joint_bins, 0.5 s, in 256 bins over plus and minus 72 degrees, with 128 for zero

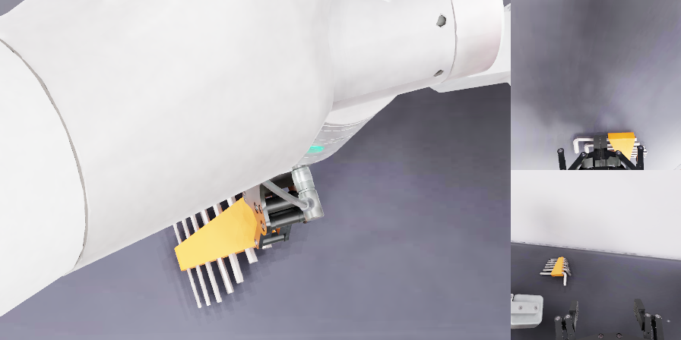R joints -6 21 -4 -126 33 60 -13, 459 -222 157, 80 14 -58, 17 -99 -1, 70. L joints -93 -4 132 -63 -80 66 -29, 410 47 16, -7 24 -97, -96 -29 -1, 0. Camera 303 -1 718, 15 6 -99, 0 -100 -6

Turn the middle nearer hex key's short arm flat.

128 128 128 128 128 128 128 255 126 133 127 121 127 129 131 0
